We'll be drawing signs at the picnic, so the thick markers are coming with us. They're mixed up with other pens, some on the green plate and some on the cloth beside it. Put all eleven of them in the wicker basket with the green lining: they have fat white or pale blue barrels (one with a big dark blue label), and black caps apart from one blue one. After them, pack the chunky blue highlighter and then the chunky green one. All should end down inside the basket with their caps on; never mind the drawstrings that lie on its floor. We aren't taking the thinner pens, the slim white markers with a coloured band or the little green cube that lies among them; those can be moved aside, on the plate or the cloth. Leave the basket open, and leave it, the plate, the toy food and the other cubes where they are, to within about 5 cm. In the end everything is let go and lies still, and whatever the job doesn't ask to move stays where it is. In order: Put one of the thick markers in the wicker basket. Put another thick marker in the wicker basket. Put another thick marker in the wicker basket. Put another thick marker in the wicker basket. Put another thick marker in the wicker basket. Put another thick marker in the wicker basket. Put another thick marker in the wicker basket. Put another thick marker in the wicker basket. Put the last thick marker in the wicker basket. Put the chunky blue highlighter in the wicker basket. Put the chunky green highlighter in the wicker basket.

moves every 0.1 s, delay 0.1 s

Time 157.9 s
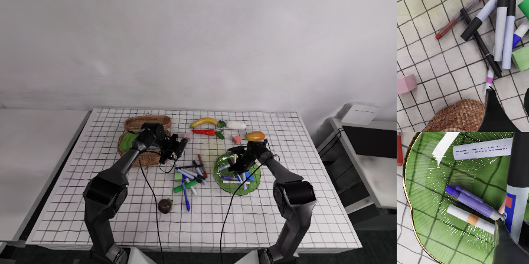C551 R551708355484599498591516537015 L478686364530595510462521410031

R490463503 L536508483495501494500
R492471502 L540511481495501494500
R497481501 L541515480494501494500
R501489499 L530513485495500496500
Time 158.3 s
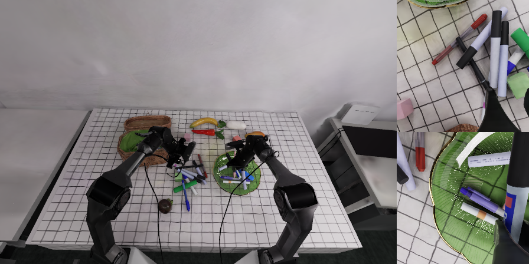C551 R547699356484599499591515538015 L488687359534594505460520410031

R502492499 L525512489496499497500
R502492500 L523511490497499497500
R502491500 L519509492497499497500
R501493500 L516509493497499498500
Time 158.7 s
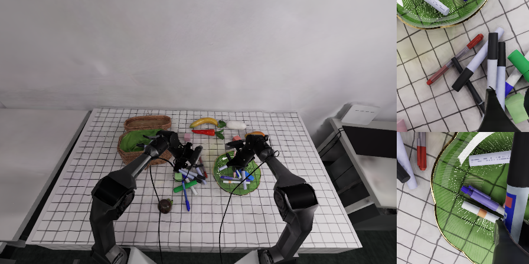C551 R548698356484599499591515538015 L495690355536593502459518410031

R501495500 L514508494498499498500
R500498500 L515508494498499498500
L516509494498499498500
L513508494498499498500
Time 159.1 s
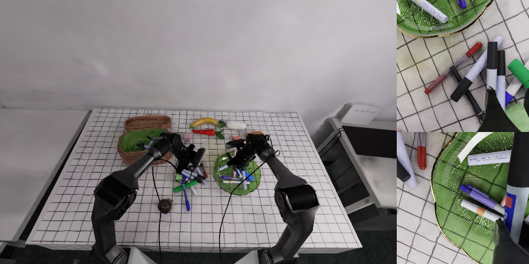C551 R548697356485599500591514538015 L498692354537593501459517410031

L512507495498498498500
L511507495498498498500
L511507495
L512508495
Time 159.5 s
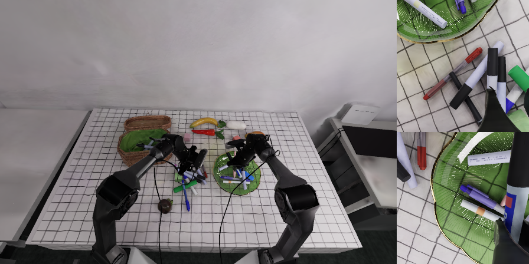C551 R548697356485599500591514538015 L500693353538593500459517410031

L512509495
L512508495
L509506496
L507505496
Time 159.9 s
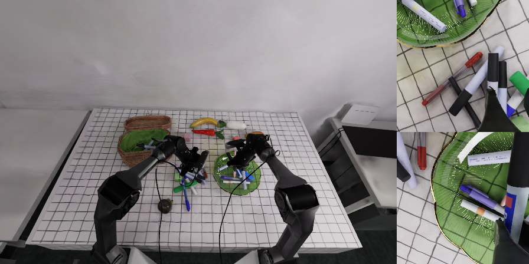C551 R548697356485599500591514538015 L502695353538593500459517410031

L506504497
L506504497
L506503497
L505503497
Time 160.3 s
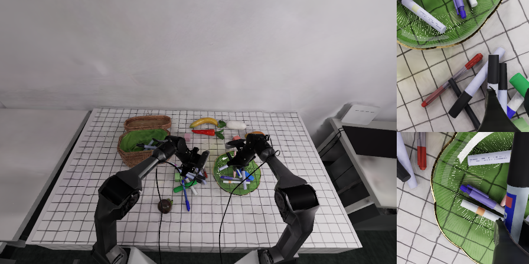C551 R548697356485599500591514538015 L502695352538592500460517410031

L503502498
L501501499
hold
hold
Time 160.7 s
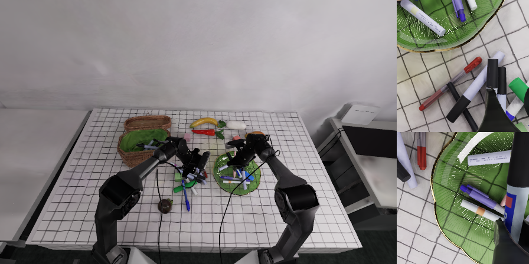C551 R548697356485599500591514538015 L503696352539592499461516410031

hold
L505511500
L509522501
L513531500
L514535500
L514533501
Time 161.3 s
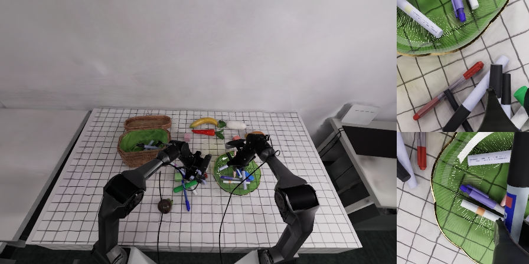C551 R548697356485599500591514538015 L506703351538592499461515409031

L514530501
L511523501
L508516501
L504508501
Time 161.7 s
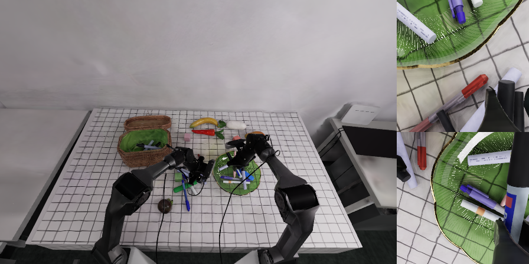C551 R548697356485599500591514538015 L510713351538592499462515409031

L502503501
hold
hold
hold
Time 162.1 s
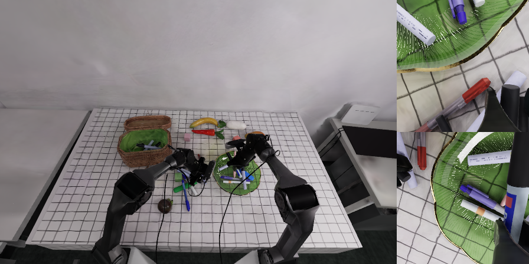C551 R548697356485599500591514538015 L511715351539592499462515409031

hold
hold
hold
L500499500500501500477
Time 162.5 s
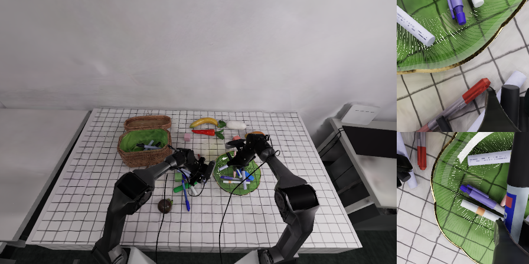C551 R548697356485599500591514538015 L511715351539592499461516409031

L500499500500501500477
L500499500500500500489
L500499500500500500495
L500500500500500500495
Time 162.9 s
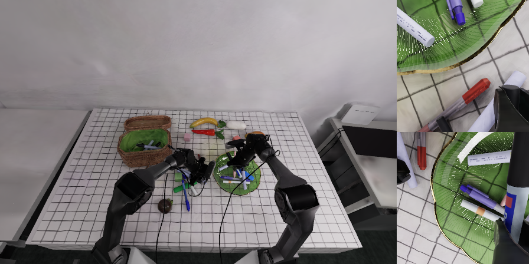C551 R548697356485599500591514538015 L511715351539592499460516410014

L500500500500500500495
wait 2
L500490500
L500481500
L497466501
L494453502
L489450504
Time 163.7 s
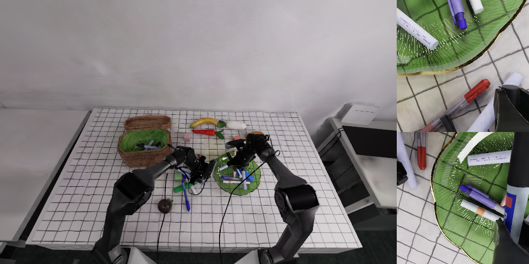C551 R548697356485599500591514538015 L511710351539592498460515410014

L484453507
L485469506
L488483505
L492492504
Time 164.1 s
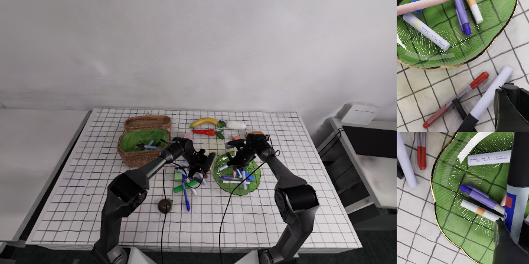C551 R548697356485599500591514538015 L509698352539592498459516410014

L494494503
L495494503
L495494503
L496494502
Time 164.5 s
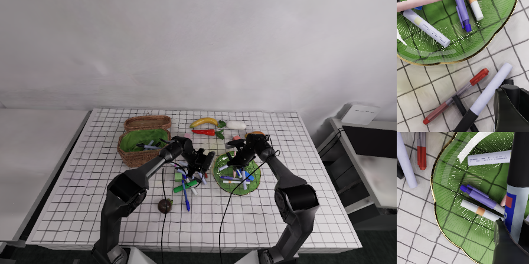C551 R548697356485599500591514538015 L509698353539592498460515410014

L497495502
L498497501
hold
hold
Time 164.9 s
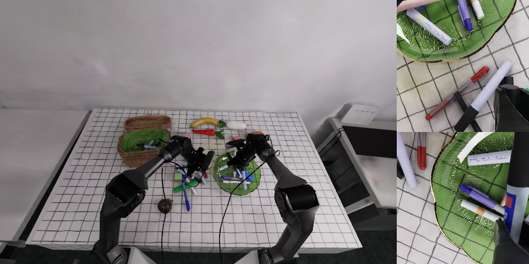C551 R548697356485599500591514538015 L508696353539592499460516410014

hold
hold
R493491500502500504490 L494489504500499501490
R485481501504501507490 L487478508501497501490
R473479503504501511490 L479471513502492502490
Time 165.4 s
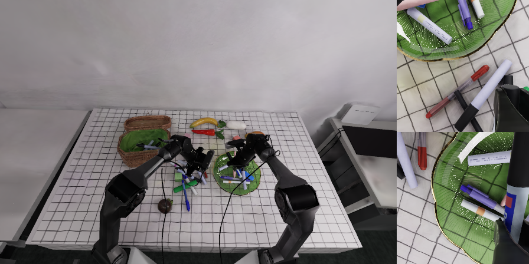C551 R548696356484599501591515538015 L507694354538592500460516410014

R464480504503501515490 L474471515503489503490
R458485504501501517490 L470475518503485504490
R456488504500501518490 L468480519503484505490
R456491506500501518490 L467486522502483504490
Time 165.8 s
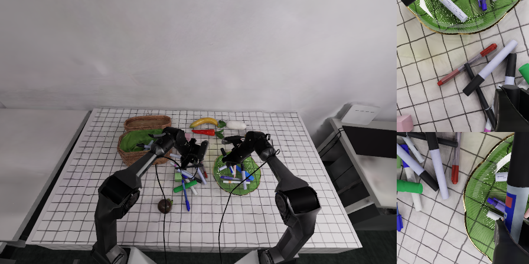C551 R537690358470595504589527537015 L499685359535593507472518406014

R455494508500500518490 L466489523502482503490
R455495510500500517490 L466493525502482502490
R455495510500500517490 L466494526502483501490
R455495510499501517490 L466496527502483501490
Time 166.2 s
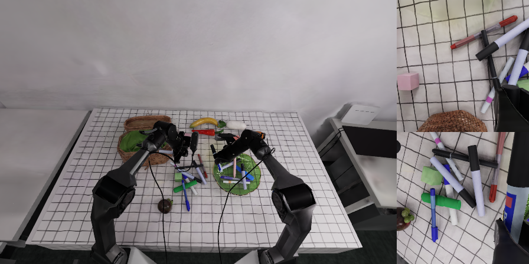C551 R523687360453588504583543536015 L487682367529594516491519402014

R456495510499501518490 L467497528502483501490
R456495510499501518490 L467500528501483500490
R456494510499501518490 L467504529500484500490
R456494510500501517490 L467508529499484500490
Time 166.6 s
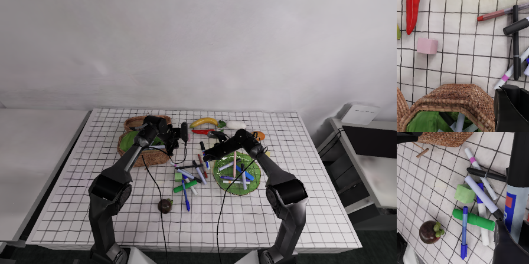C551 R509685362437578503574558535015 L476679376525594524510522403014

R456494510500501517490 L468511529499484500490
R456494510499501517490 L468512528499483500490
R457494511499501518490 L468513528499483500490
R465495509499501515490 L468515528500483499490
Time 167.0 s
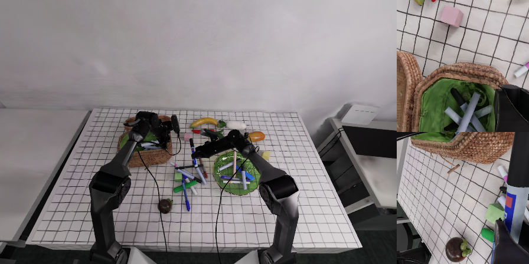C551 R495683365424565503562571534015 L465680386520594528528522407014

R473496508500501512490 L468517527500482499490
R480497507500501508490 L468520527500482498490
R485497506501501506490 L469521528501481497490
R487498506501501506490 L470526526503481497490
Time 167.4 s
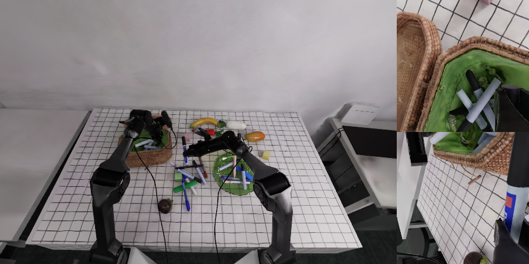C551 R486682366417556502553578533015 L454684394515594531547521414014

R487499505500500506490 L471529524503481497490
R487499505500500506490 L474535520504482497490
R488499505500501505490 L477539515503484497490
R491499504500501504490 L485532511503489498490
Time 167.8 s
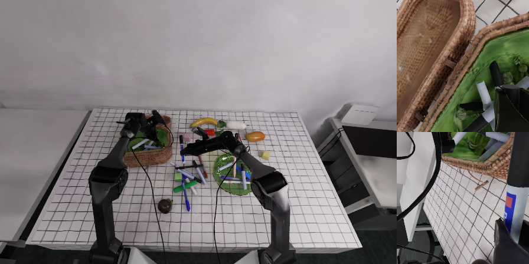C551 R483682368414552502549580533015 L445692400511592537565522427014

R491499504500501504490 L490528508503493499490
R490499505500501504490 L492525507503494499490
R492499505501501504490 L495520506502496499490
R495500504 L496517505502497500490
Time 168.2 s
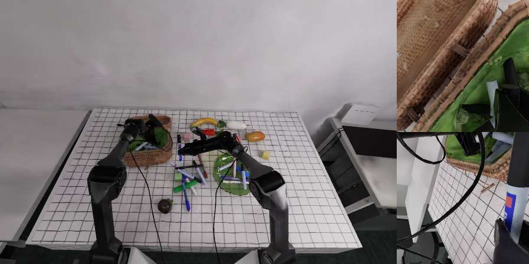C551 R480681368413549502547582533015 L441699402509591541571523434014

R497501503 L497516504
R498501503 L497518503501498500490
R499502503 L497519503
R499502502 L497519503501498500490
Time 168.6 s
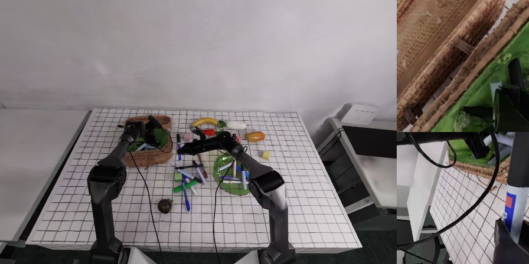C551 R480681369412547503545583533015 L440702403508590542573523436014

R499502502 L498519503
R500502501 L499517502
L499517502
L499517502
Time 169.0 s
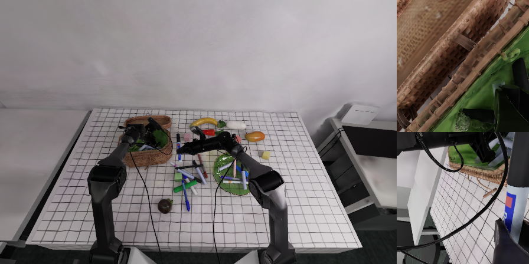C551 R479681369412547503545583534015 L440705403508590544574524437014

L499517501
L500516500
L500516499
L500517498
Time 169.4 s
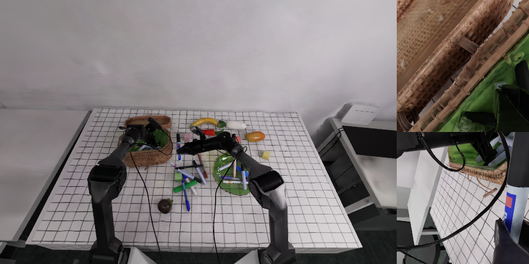C551 R479681369412547503545583533015 L440705404508589545574525438014

L500517498
L500517498
L500516497
L500515497
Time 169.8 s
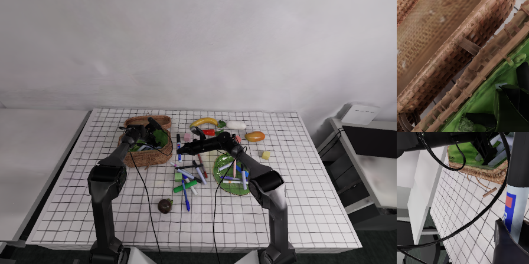C551 R479681369412547503545583533015 L440705404508588546574526438014

L500514496
L500514495497501500490
L500514495497501501490
L500514495497501501490
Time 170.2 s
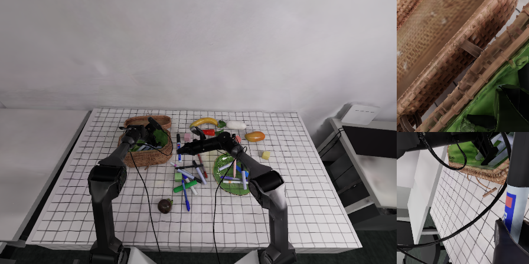C551 R479681369412547503545583533015 L440705405508588547574527438014

L500514494496500500490
L500514493496500500490
L500513493495500500490
L500507496497500500519
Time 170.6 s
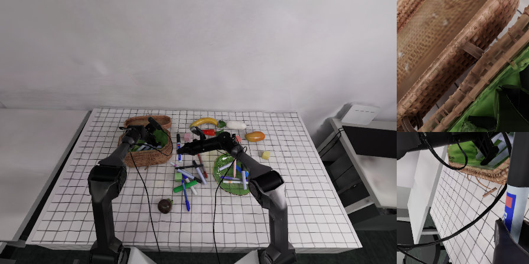C551 R479681369412547503545583533015 L440705405508587548574527439014

L501500499498500500519
L504485495497497497513
L507464494497495493500
L513449492497491487500
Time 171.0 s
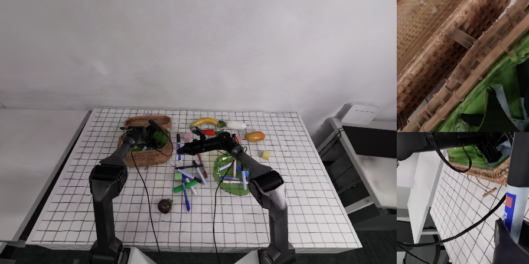C551 R479681369412547503545583533015 L440708403508590543575523438031

L520440489497489483500
L526442486497487480506
L528447484497487479506
L530451482497487478509
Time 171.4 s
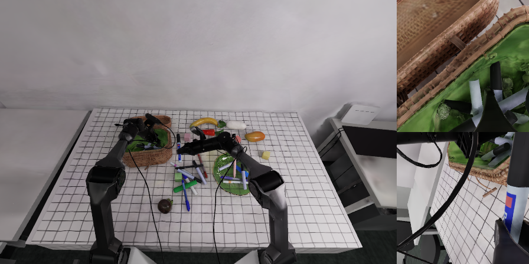C551 R479681369412547503545583533015 L445696399517591538585506447035

L530453482496487478507
L531454481496488478509
L533455480496488478507
L534456480495488478508
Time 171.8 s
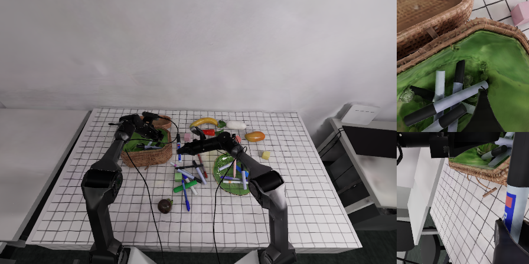C551 R479681369412547503545583533015 L452686394530589534591483463047

L536458479494489477505
L538461478493490477500
L539463478493490478500
L540468481493491479500
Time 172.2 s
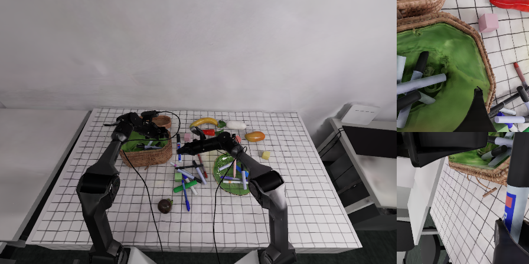C551 R479681369412547503545583533015 L462677388545583532589460479053

L541474484493492481500
L530479489496495487500
L523488496499498492500
L519494502502499495500
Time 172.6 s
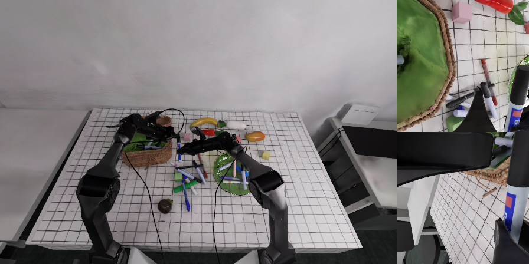C551 R479681369412547503545583533015 L471674383555579529583445493053

L515493503504500497500
L513495503503500497500
L512497504503501498500
L512499504502501498500
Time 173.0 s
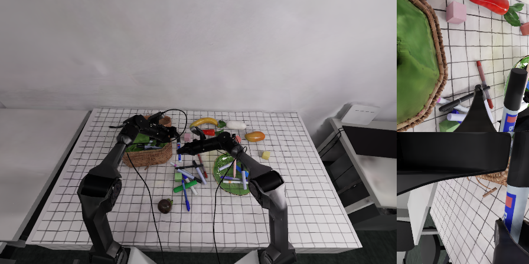C551 R479681369412547503545583533015 L474675384556578530582443493053

L513499504502501498500
L513498504503501498500
L512497504503501498500
L511495503503501498500
